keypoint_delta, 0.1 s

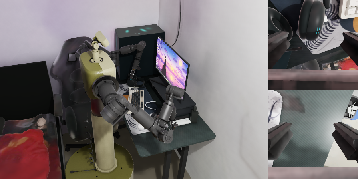R 253 1195 1282, 10 99 7, 55 0 -83, 64. L -24 1193 1966, -28 96 1, -19 -5 -98, 78. Camera 1320, 0 56 83, 100 0 0

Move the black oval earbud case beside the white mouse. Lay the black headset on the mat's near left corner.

R483514552502499509519498510 L510509502470492511498498503
